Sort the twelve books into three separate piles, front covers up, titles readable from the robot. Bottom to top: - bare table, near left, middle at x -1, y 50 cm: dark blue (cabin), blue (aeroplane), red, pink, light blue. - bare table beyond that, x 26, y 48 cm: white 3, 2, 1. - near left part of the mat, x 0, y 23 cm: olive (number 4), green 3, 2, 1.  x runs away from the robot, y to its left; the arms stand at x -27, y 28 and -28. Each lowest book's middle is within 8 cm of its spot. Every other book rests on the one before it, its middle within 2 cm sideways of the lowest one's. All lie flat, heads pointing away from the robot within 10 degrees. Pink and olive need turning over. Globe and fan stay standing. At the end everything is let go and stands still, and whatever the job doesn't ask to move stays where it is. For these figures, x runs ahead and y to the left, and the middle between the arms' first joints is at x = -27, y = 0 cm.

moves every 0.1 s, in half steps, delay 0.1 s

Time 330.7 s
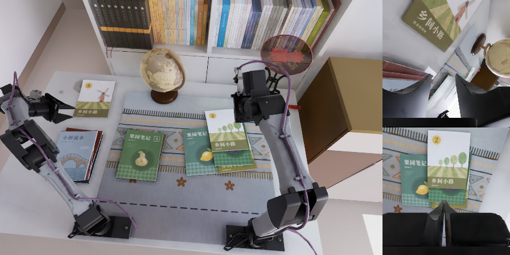C560 R544678368490582557599501517000 L377717395546569556542428555041

L605488515502512498500
L600492510500510498500
L596496506498508498500
L597496504498508498500
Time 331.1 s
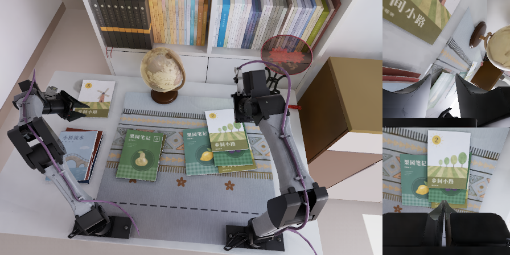C560 R544678368490582557599501517000 L393716396549568554546427550041

L597496502498510498500
L597496500498510498500
L596496495498508498500
L596498493498508498500
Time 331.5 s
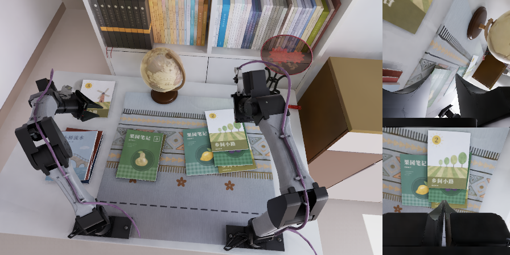C560 R544678368490582557599501517000 L408715394553568551549426546041

L595496491498508498500
L595498489498508500500
L593498487498508500500
L594500485498508500505
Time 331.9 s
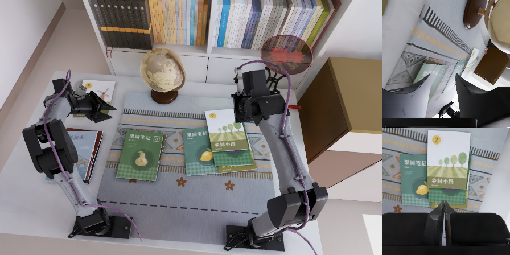C560 R544678368490582557599501517000 L423714392556567548552426543041

L594500485498506498505
L592500483498506498500
L593500479496506497500
L593500479496504497500
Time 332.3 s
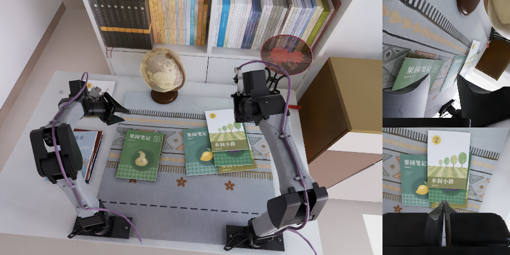C560 R544678368490582557599501517000 L437714388559566546554425539046

L591500478496504499500
R498516524504494501500 L591502476496502499500
R495532546508490501500 L589502476496502499500
R493550556508484501500 L589502474496502499500
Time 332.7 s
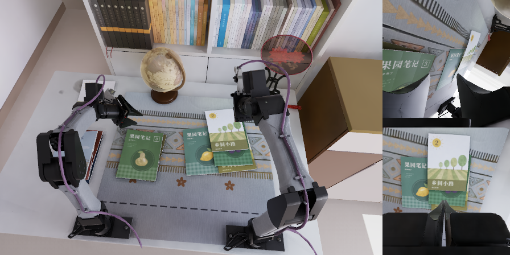C560 R543679373489579560598501518000 L451713384561566544555425535046

R497558556506482501500 L589502476
R497556556506480501500 L589502476496498499500
R495552556508478501500 L587504476496496499500
R493552554510476502500 L587504476496494499505
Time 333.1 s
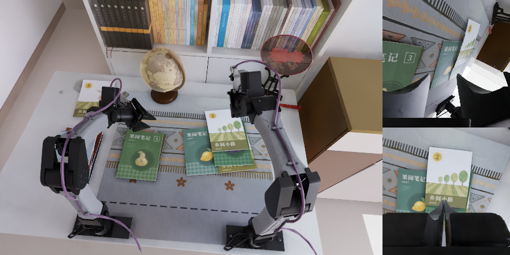C560 R542689384483575564597501524000 L466712379563565542556424533046

R493552554510476504500 L587504478496492499505
R493554554508476503500 L586504480496492499500
R493556554508476503500 L586504482496488499500
R493556554510476504500 L586506484496486499500
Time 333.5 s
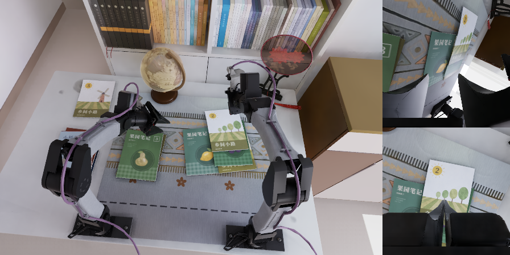C560 R541697394476570567594501533000 L480712375564564543556423532050

R494556552510476504500 L585506486496484499500
R494556552509476506500 L585506488496482499500
R494558552509474506500 L585506490498478500500
R494558552509474506500 L584508492498476500500
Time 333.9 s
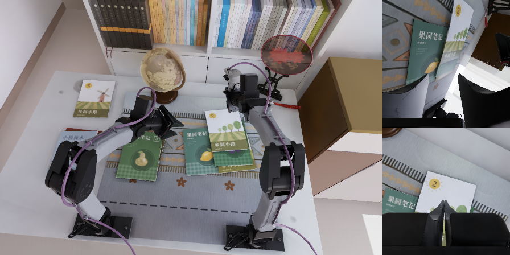C560 R540707404467565568591501542000 L495710371563563546553422533050

R493556554509474506500 L584510494498472502505
R493548558513474506500 L584514497496470501505
R494536564517474509500 L586512504498470502500
R495524568521474509500 L590510509500466500500
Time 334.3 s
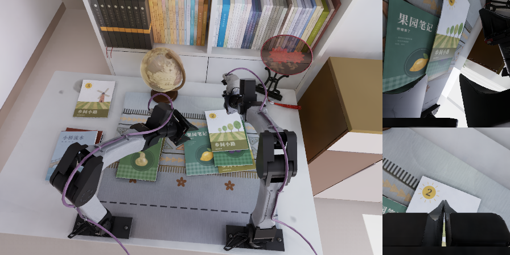C560 R539721412458563566586504551000 L508710366559564550551423538055

R497522570521472509500 L592506507502464500500
R497526568521472509500 L590504505502462498500
R496510548517478507500 L587504500502462498500
R495490528513484504500 L582508493502460500500
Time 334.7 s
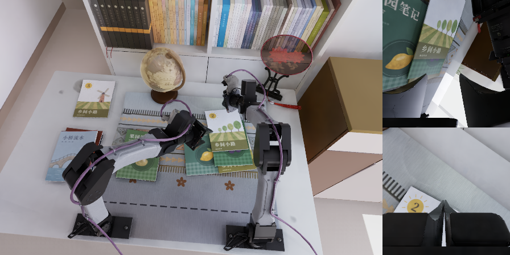C560 R539731420449557565581505559000 L523709363553563558546422543055

R495468519514490502500 L577512490502460500500
R498460522514492502500 L559510500504466501500
R501464520512494502500 L544510501504470501505
R501466520512494502500 L539510498504472501505
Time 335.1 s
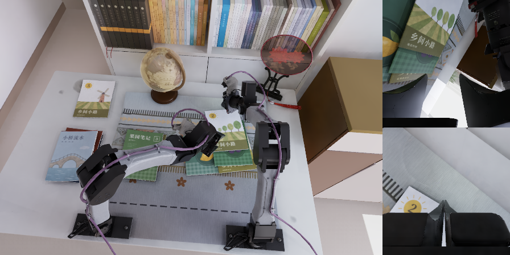C560 R538730421447555564579505562000 L532709359544563564541422548057

R502476514508496501500 L539510494504476499500
R503488507 L540512490504480499500
R501496504 L535514494502482500500
R502498502 L531514497502484500500
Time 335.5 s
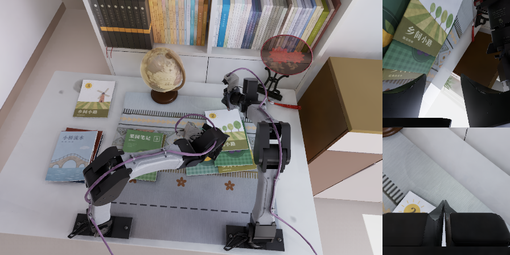C560 R539727423445552565577503563000 L536709357539562568537422551059

L531512497504486501500
L529514495504488501500
L530516493502488500500
R500504498 L529518495502488502500
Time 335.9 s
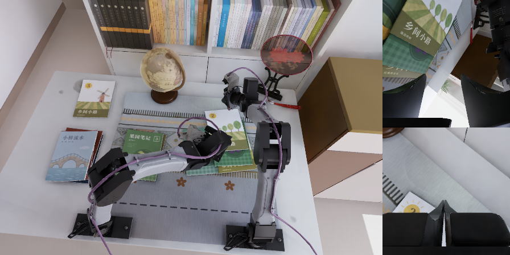C560 R539726423445552565577503563000 L538708356536562570534422552059

L527516498502490500500
L522516500504492501500
L518516501502494500500
L518518501
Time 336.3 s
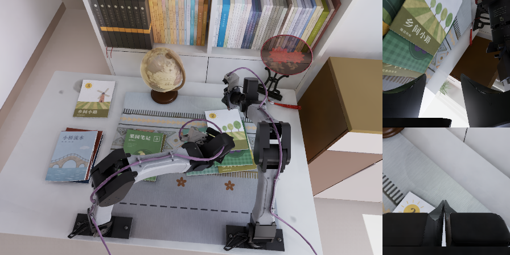C560 R539726423445552565577503563000 L539708355534562571532421553059

L518518501
L518518499
L514516498
L510508500
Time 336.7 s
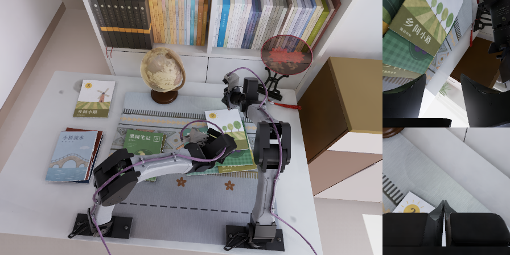C560 R539726423445552565577503563000 L541711355533562571533422553059

L506498503
L502496502
hold
hold
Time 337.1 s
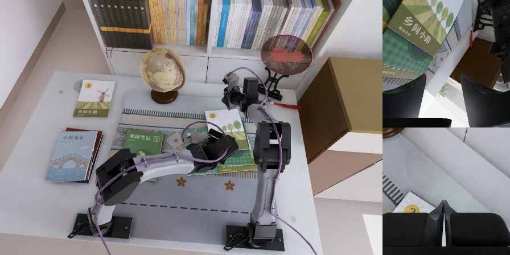C560 R539726423445552565577503563000 L541710356533561572532421553059

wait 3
R496520499 L500528488509500497500
R492538499498502498500 L500554474517500493500
R487556494 L485594457518500499500
R488554488494502497500 L473590465511498510500
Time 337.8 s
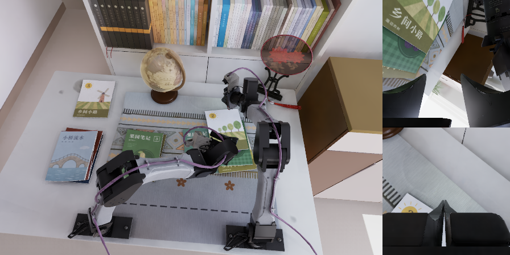C560 R539728424446551567578500563000 L545712353539551577523414545059

R490560486492502499500 L475590494502496514500
R490560488 L485586520498496510500
R490554488 L487580520497498508500
R490560486494500501500 L483580519496498510500
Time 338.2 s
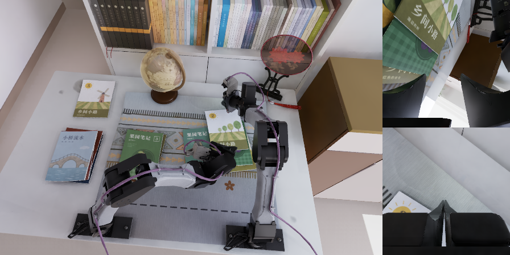C560 R539735424447552567579500562000 L545724351538550578525414544059

R488558486 L480570521497498508500
R489550482 L479554517497500508500
R490548474492500501500 L476542510496500510500
R493548454488500500500 L479528507497500508500
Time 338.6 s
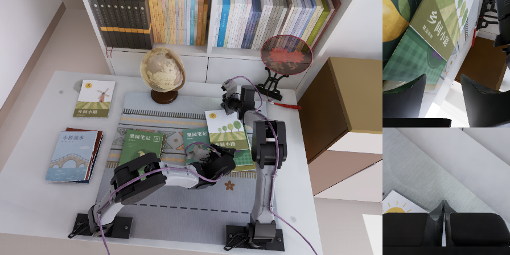C560 R539738425447549569579498562000 L546730353537551578524414544059

R496546440486500500500 L479524505497500508500
R496546428484500499500 L479524505497502508500
R497546435482500499500 L479522505497502508500
R498546439482500499500 L483522507497502506500
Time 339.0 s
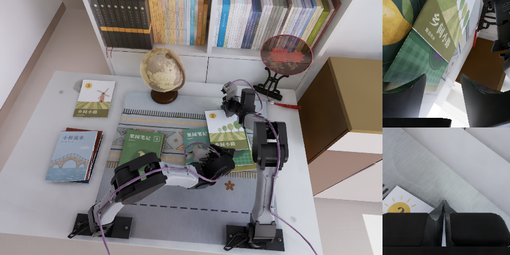C560 R539738421446547570578497562000 L544731354536552578526414545059

R498546441484500499500 L491514507
R496546440482500499500 L497512504
R496546440482500499500 L498514502
R497546443482500499500 L498514502
